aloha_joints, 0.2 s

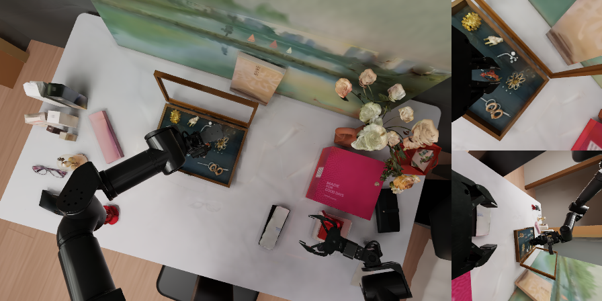R joints -5 -63 48 -92 -35 -21 54, 301 -182 179, 0 92 -39, 100 -2 -7, 85. L joints -45 51 -73 -88 53 52 -9, 456 250 73, 23 -23 -95, -70 -71 0, 27. Camera 393 138 1171, 6 3 -100, 36 -93 0
[-0.787, 0.883, -1.278, -1.539, 0.931, 0.911, -0.156, 0.25, -0.090, -1.093, 0.837, -1.599, -0.617, -0.361, 0.948, 0.79]

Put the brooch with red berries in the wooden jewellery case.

[-0.789, 0.928, -1.300, -1.491, 0.883, 0.852, -0.239, 0.00, -0.090, -1.093, 0.837, -1.599, -0.617, -0.361, 0.948, 0.80]
